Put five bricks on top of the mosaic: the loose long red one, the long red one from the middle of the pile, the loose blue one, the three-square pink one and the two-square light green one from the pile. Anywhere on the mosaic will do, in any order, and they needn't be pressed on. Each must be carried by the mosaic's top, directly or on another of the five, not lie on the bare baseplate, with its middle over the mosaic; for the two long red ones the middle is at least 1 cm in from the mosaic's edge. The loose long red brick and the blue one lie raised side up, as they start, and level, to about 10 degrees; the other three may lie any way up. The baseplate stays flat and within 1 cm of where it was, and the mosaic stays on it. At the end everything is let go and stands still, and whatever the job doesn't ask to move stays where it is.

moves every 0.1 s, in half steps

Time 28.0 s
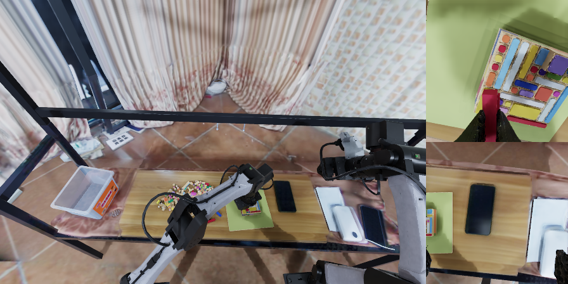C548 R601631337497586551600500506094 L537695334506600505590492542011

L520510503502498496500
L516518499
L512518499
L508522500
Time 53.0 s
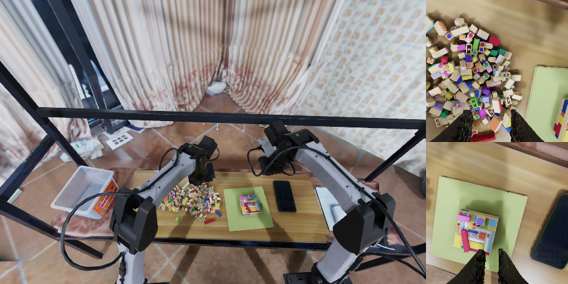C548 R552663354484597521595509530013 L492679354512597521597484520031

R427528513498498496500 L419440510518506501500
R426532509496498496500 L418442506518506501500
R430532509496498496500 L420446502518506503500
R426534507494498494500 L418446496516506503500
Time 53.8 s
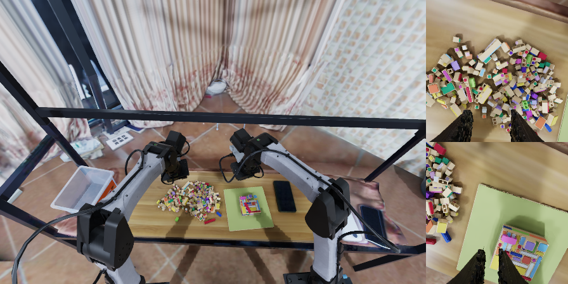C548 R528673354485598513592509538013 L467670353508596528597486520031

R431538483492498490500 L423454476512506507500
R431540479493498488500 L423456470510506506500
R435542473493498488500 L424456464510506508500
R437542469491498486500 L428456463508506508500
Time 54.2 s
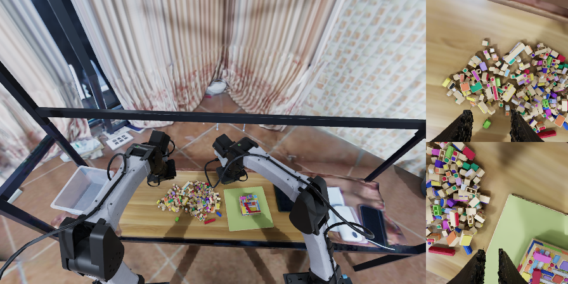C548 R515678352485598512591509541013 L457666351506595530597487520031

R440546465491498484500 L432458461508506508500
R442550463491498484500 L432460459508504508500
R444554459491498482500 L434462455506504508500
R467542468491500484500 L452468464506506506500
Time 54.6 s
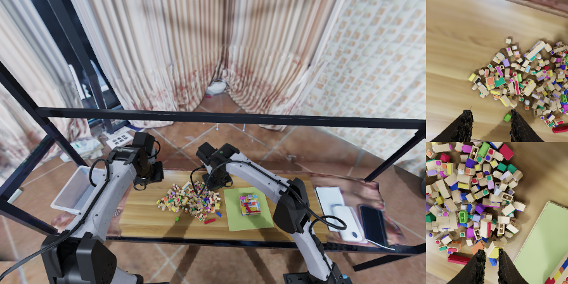C548 R501685348487599508589508546013 L445662346503595532597490521031

R471548471493500484500 L450466460506506508500
R473556471493500482500 L444466451506506510500
R475556475493498484500 L446466451504504508500
R483556475495496484500 L444460447506504510500
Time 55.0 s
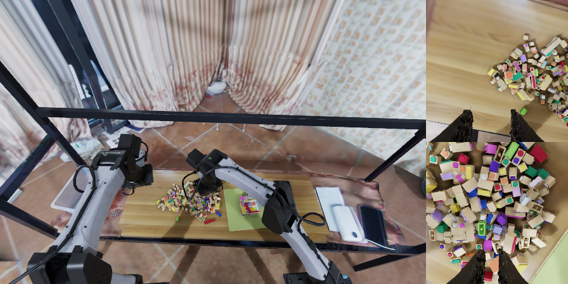C548 R494692345489599506588506548013 L437659341500594533598493521031

R499548478495498486500 L448462448506504510500
R505538486497500488500 L450466446504504510500
R508534492497500488500 L466474458504504508500
R510534492497500488500 L476476461504506506500
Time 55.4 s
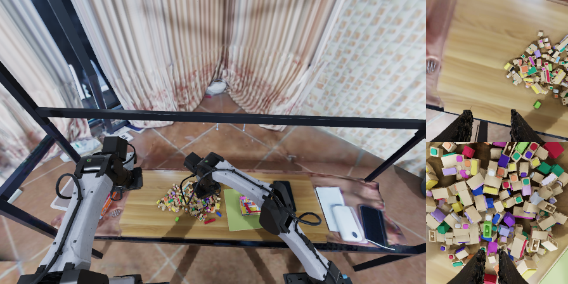C548 R493694344491599505587506549013 L431655335497594534598495521031

R510534490497500488500 L482480461502506506500
R508528492498500490500 L480478461504504506500
R508528492498500490500 L482476463504504506500
R508528490498500490500 L486478467504504504500
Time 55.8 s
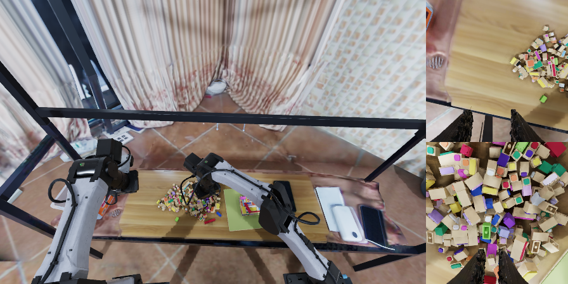C548 R493695344491599505587506549013 L429654331496594534598497520031

R508530490498500490500 L485480469504502504500
R510528490498500490500 L489482475
R510526490498500490500 L493482476504502504500
R508522490498500490500 L493482474504502504500
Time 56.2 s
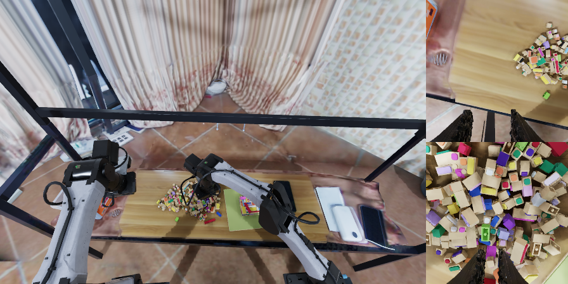C548 R493696344491600505587505549013 L428653329495594534598498520031

R508520490498500490500 L493482474506502504500
R508520490498500490500 L493482476506502504500
R508520490498500490500 L495484480506502504500
R508520492498500490500 L495488486
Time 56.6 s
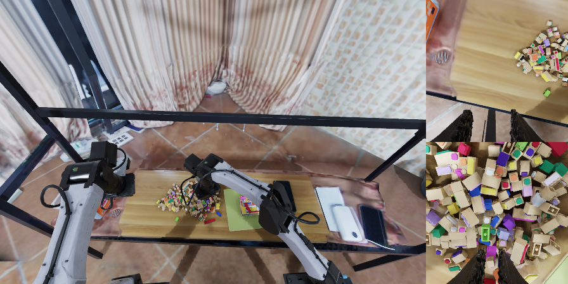C548 R494696344491600505587505549013 L427652328495594534598498520031

R508518492498500490500 L495490488
R506518492498500492500 L495488488
R506516494498500492500 L495488488
R506514494498500492500 L495486488
R506514494498500492500 L495486488
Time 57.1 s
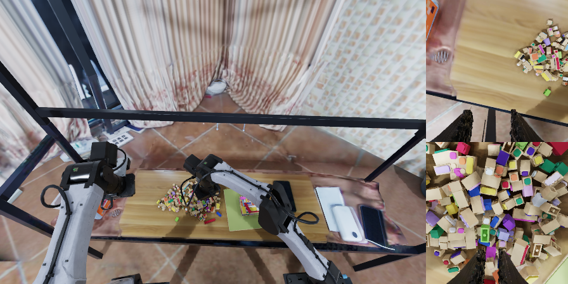C548 R494697343492600505587505549013 L427652328495594534598498520031

R506514494498502494500 L494486490
R506512494500500494500 L494486490
R506510494500500494500 L494486490
R506510494498500494500 L495486488
R506510492498500494500 L494486490
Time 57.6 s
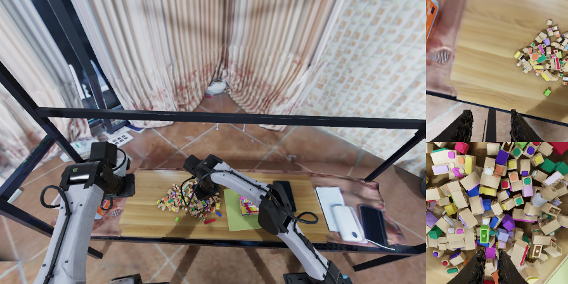C548 R494697343492600505587504549013 L427652327495594535598498520031

R506510494498500494500 L494488490
R506510494500500494500 L494492492
R504510494500500494500 L494492492
R504510494500500494500 L494492492
R506510494498500494500 L494492492
R506510494498502494500 L494492492
R506510494498502494500 L494492492
R506510494498502494500 L494494492
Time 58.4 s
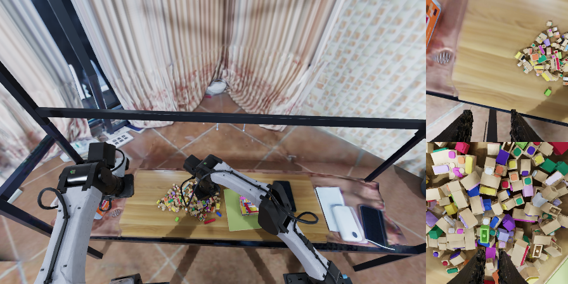C548 R494697343492600505587504549013 L427651327495593536598498519031

R506510494498502494500 L496496494
R506510494498502494500
R506510494500500494500
R504508494
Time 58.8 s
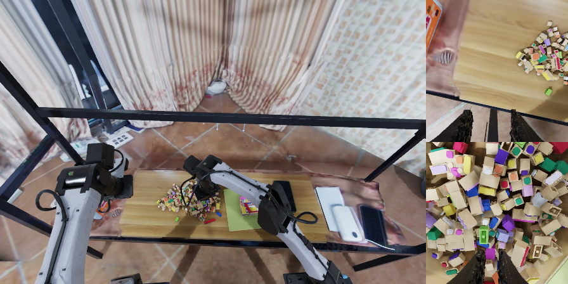C548 R494698343493600505587503548013 L427650326494593536598499519031

R504506496
R506506496
R506506498
R506506498
R506506498
R506506496
R506506496
R506506496
R506506498
R506506498
R504512494
R502518490496500496500
R501524488496500494500
R499530486496500494500
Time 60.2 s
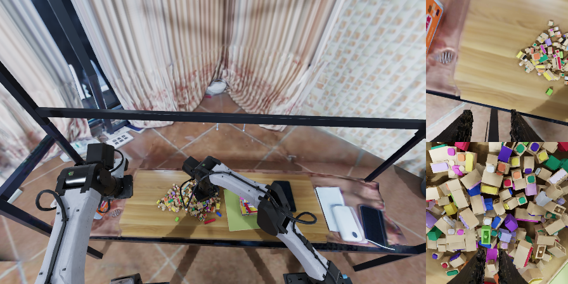C548 R493699342494600505587503549013 L427651326494593536598499519031

R499528488496500494500
R500524492
R500522498
R500518500
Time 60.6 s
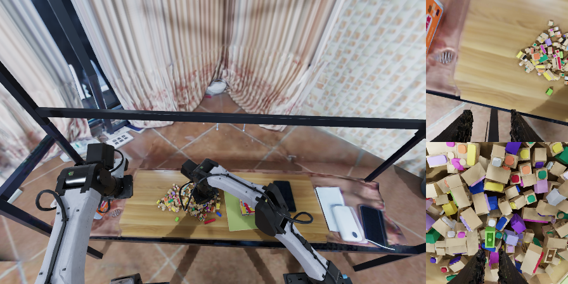C548 R493701341496600504587502549013 L427651326494593536598499519031

R500516500
R500514500
R498510502502500502500
R494508504
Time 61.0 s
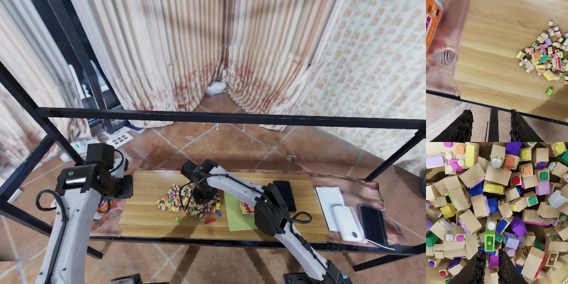C548 R493703341496600503587502549013 L427651326494593536598499519031

R496506504
R496500504
R496500504
R496500504
R496500504
R496500504
R496500504
R496500504
R496500502
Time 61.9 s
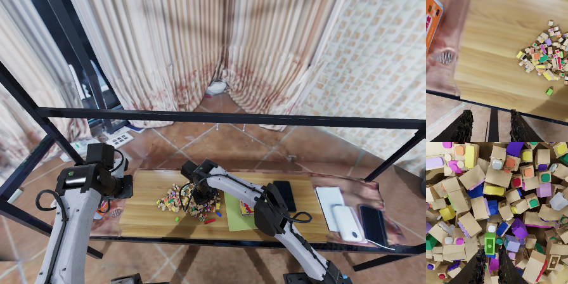C548 R492703341496600504587502549013 L427651326494593536598499519031

hold
hold
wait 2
R500504498
R498506498502498502500
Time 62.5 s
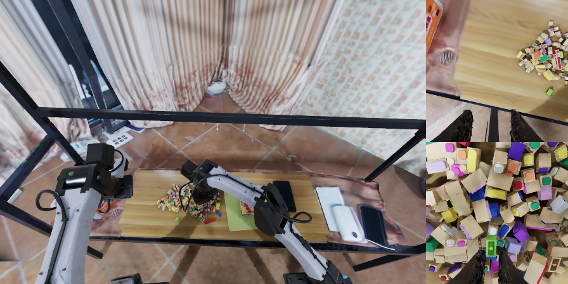C548 R492703342495600504587502549013 L427651326494593536598499519031

R498508498
R502510496
R500502500
R500500500
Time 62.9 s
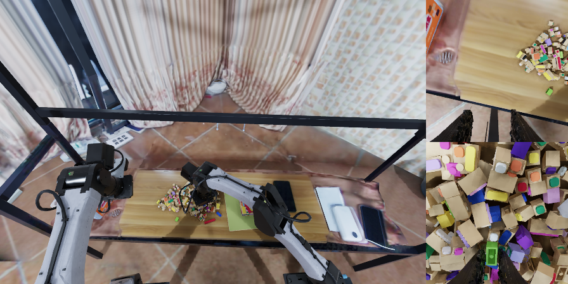C548 R492706341495600504587502549013 L427651326494593536598499519031

R500498500
R500502500
hold
hold
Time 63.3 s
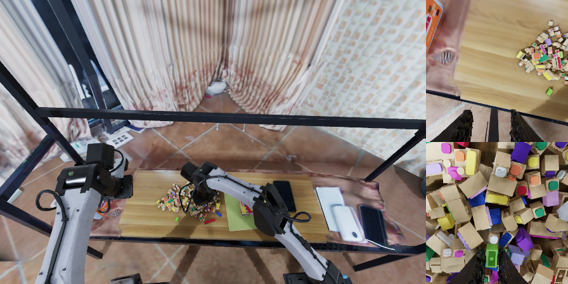C548 R492706342495600505587502549013 L427651326494593536598499519031

hold
R502500498498498498500
R502500496
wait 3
R500500498498498500495
R500500498498498500495
R500498500498498500495
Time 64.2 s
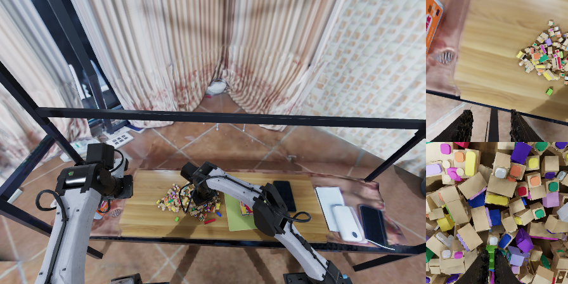C548 R492706342495600505587502549007 L427651326494593536598499519031

R500498498498498500495
R500498498498498500495
R500498498498498500495
R500498498498498500507
hold
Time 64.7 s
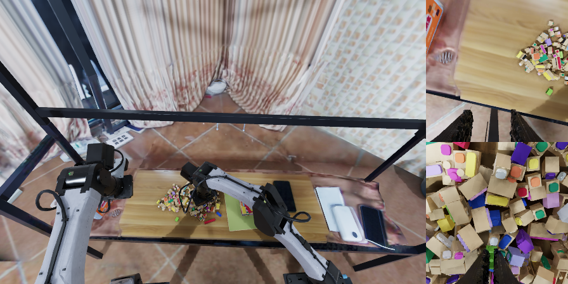C548 R491706342495600505587502549006 L427651326494593536598499519031

hold
hold
hold
R500484500500498502500
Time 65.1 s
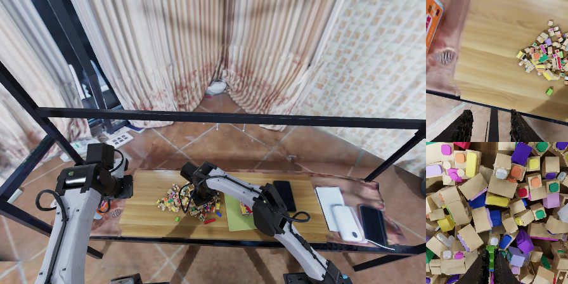C548 R491706342495600505587502549006 L427651326494593536598499519031

R498468502504498506500
R494444504506500510500
R492422506509500514500
R494404506509500514500
R496388506509500514500
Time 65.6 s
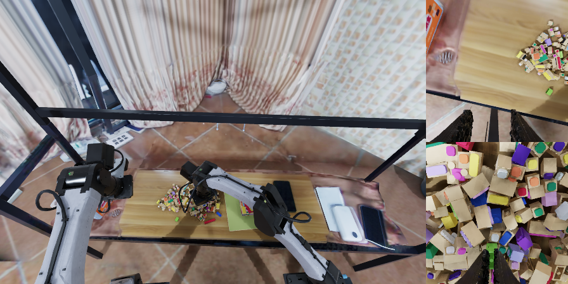C548 R491703342494600506587502549006 L427651326494593536598499519031

R524386503507502512500
R558394497504504506500
R570414493
R584432494500506500500
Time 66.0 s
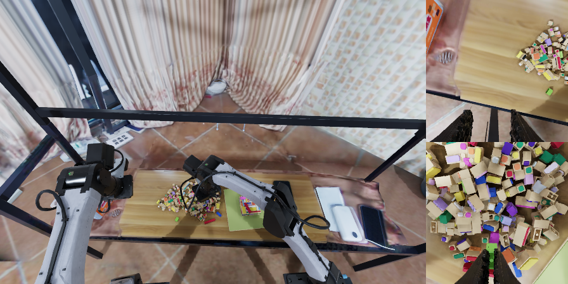C548 R495692341492599508587504550006 L427651326494593536598499519031

R594450500498508498500
R598458499498508498500
R594458500500508500500
R592458496502508502500
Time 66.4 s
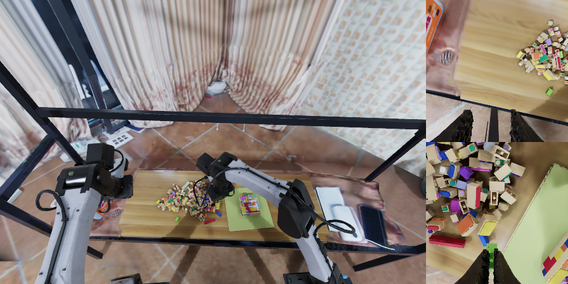C548 R510690339498600503589500546006 L427651326494593536598499519031

R582462498502506504500
R582468494504508504500
R584472492504508504500
R581476490502506504500
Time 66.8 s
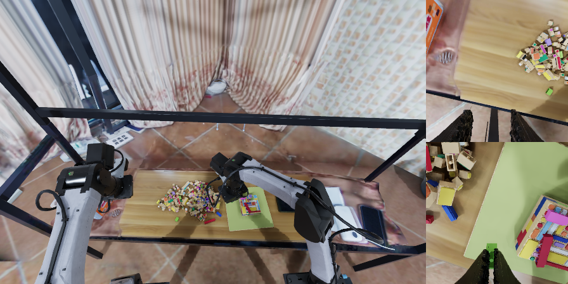C548 R522688336501600501590499544006 L427651326494593536598499519031

R581474488502506504500
R583476486502508504500
R575478483502506504500
R566484497504508504500
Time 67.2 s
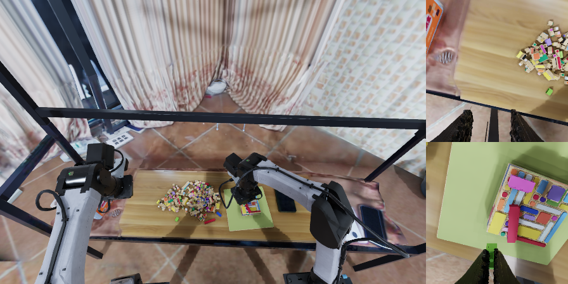C548 R535687333503600498592498540006 L427651326494593536598499519031

R556490511504508504500
R541492512504506504500
R533502516506506506500
R525506513506506506500
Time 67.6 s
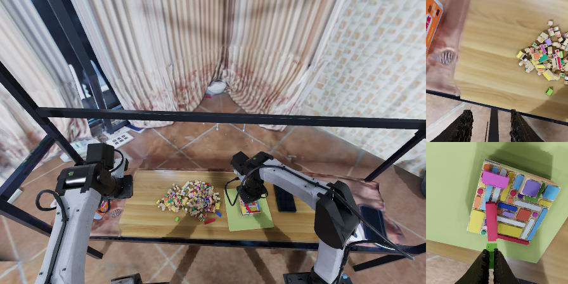C548 R540688335503600497593498538006 L427651326494593536598499519031

R523510515506506506500
R519504515506506506500
R513504513506506506500
R512508509506504504500
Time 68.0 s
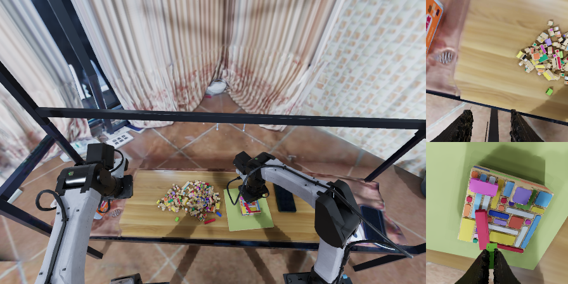C548 R542690337502600499593498536006 L427651326494593536598499519031

R512512507504504504500
R514516507504506504500
R514512507502506504500
R514512505502506504500
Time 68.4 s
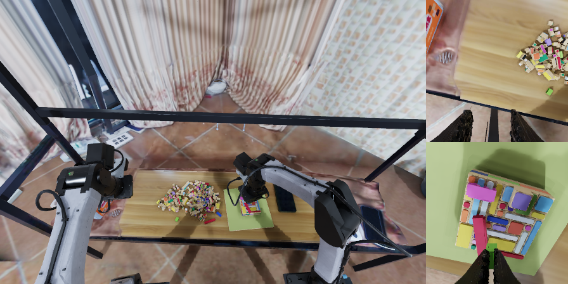C548 R542692338502600500593499536006 L427651326494593536598499519031

R512510505
R512510501
R512508501
R512508499
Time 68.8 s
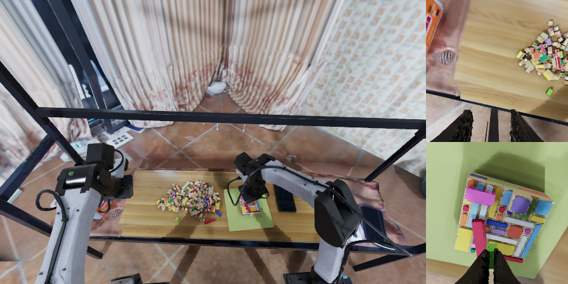C548 R542692338501600500594499535006 L427651326494593536598499519031

R512506499
R514506499
R514506499
R514506499
R512506499
R512506499
R512506499
R512506499
R512506499
R510504498
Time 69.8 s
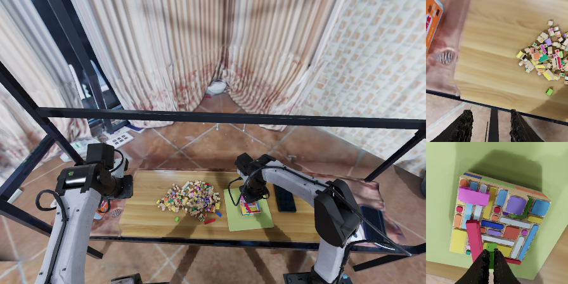C548 R543694338502600500594499534006 L427651326494593536598499519031

R504498498
R500494500
R498492500
R498492500
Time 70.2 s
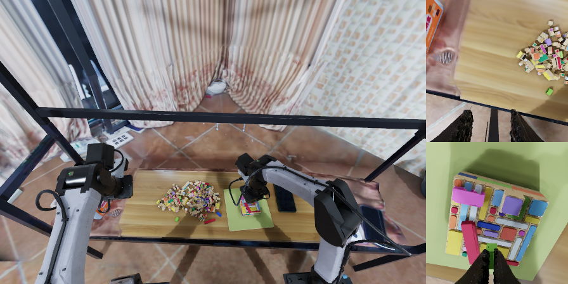C548 R544694338502600500594499534006 L427651326494593536598499519031

R500492498
R500492498
R500492498
R498492500
R498490500
R498490500
R502500504
R504508508
R506514510
R504516510504498502500
R502518508
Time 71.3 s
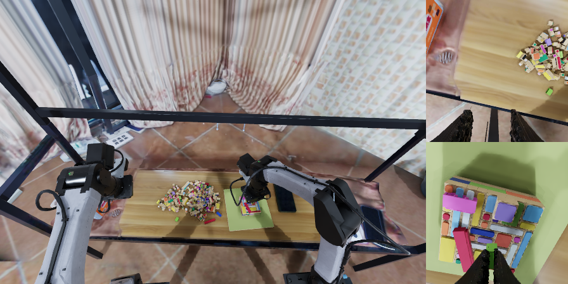C548 R545696339501600500594499533006 L427651326494593536598499519031

R500514506
R498514506
R498516506
R500520504
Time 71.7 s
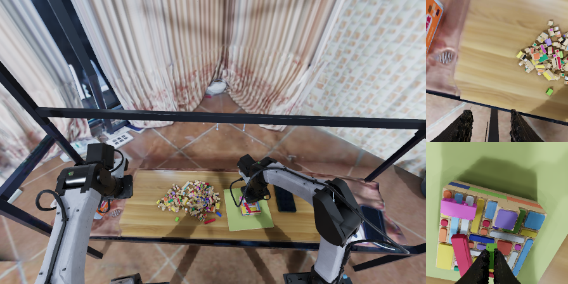C548 R545697340500600502594499534006 L427651326494593536598499519031

R500518504
R500516502
R502514502
R502512500496500498500
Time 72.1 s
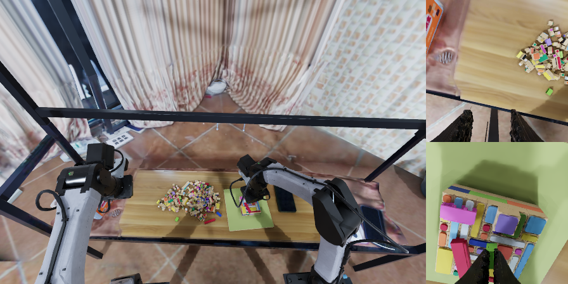C548 R545698340500600503594499534006 L427651326494593536598499519031

R502512500
R502512500
R502510500
R502508500
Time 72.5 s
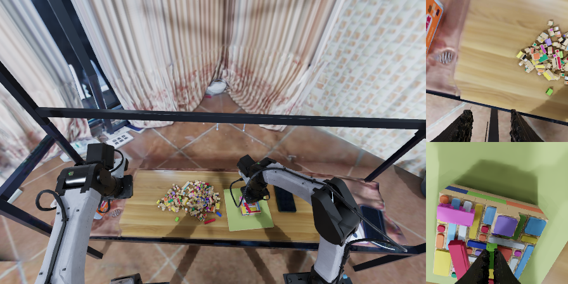C548 R545699340500600502594499534006 L427651326494593536598499519031

R502506500
R500506500
R500506500
R500506500
R500506500
R500506500
R500506500
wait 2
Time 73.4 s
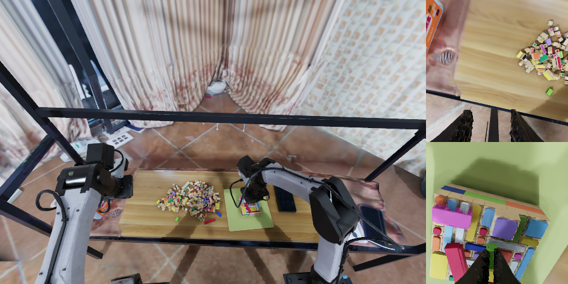C548 R545700340501600501594499534006 L427651326494593536598499519031

hold
hold
R500498502500500500514
R500498502500500500510
R500498502500500500505
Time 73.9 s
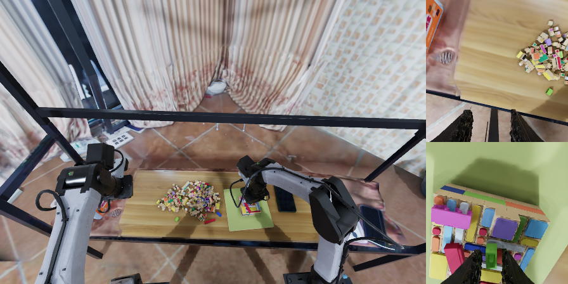C548 R545700340501600501594499534017 L427651326494593536598499519031

hold
R498496502
R498496500
hold
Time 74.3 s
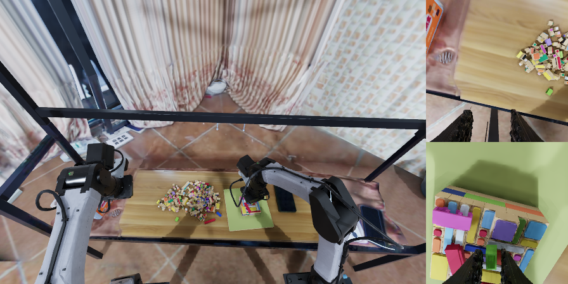C548 R545700341501600501594499534016 L427651326494593536598499519031

R498484500504500502500
R498468502508500506500
R496446506514500509500
R492424510519500513500
R492420510521500515500
R492428508519498513500
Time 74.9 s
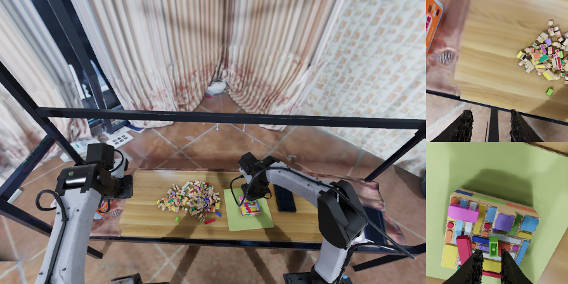C548 R544694342497600507594501534016 L427651326494593536598499519031

R480450499512484507505
R470468495506470502505
R454474490504456498500
R443484481502446496500
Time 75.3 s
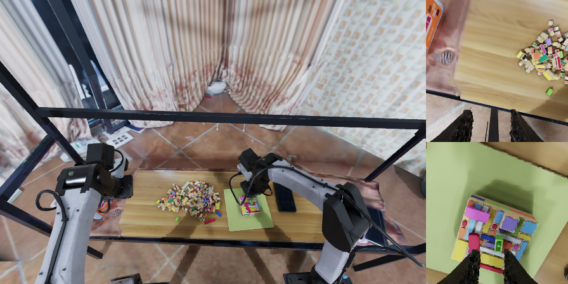C548 R541689343494599511589501545021 L427651326494593536598499519031

R437496473498440494500
R439504467496440492500
R443504467496440492500
R441502467496440492500
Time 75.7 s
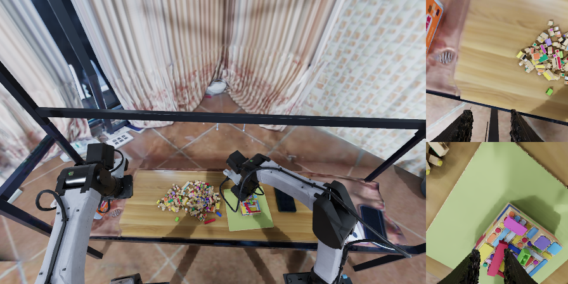C548 R531689341494599508573499568021 L427651326494593536598499519031

R442502465496438492500
R442502463496438492500
R446504459496438492500
R446504459496438492500
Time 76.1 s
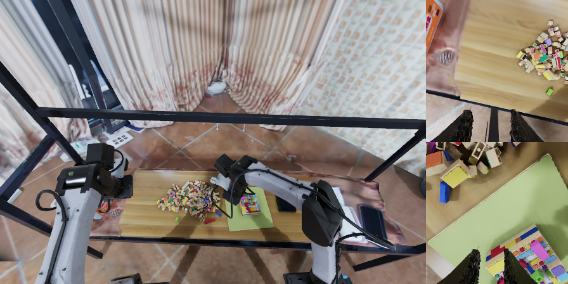C548 R523690338495600506553498585021 L427651326494593536598499519031

R446504457496438494500
R446504455496438492500
R448506452496438492500
R448506452496438492500
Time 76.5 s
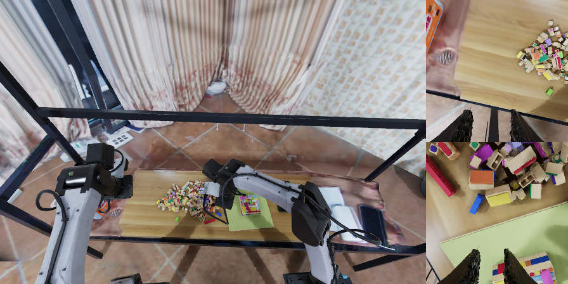C548 R514691333496600503526498597021 L427651326494593536598499519031

R450512450496438492500
R450516450496440492500
R468514460496456494500
R476520467496460494500
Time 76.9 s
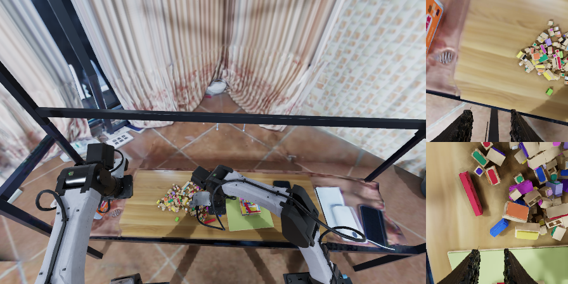C548 R506693328497600501498499600021 L427651326494593536598499519031

R483524473498464494500
R481528475498464496500
R479524475498468496500
R481522479500472498500
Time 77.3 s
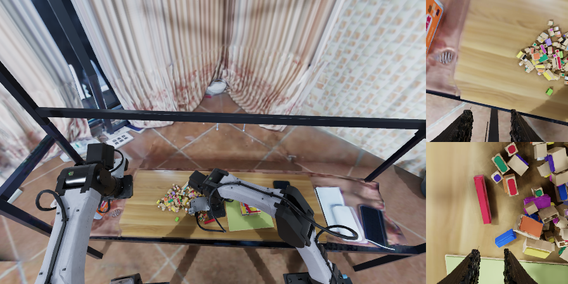C548 R504697325501600499482501598021 L427651326494593536598499519031

R481520485500478500500
R483520487502480502500
R482522489502480502500
R483524487502482502500
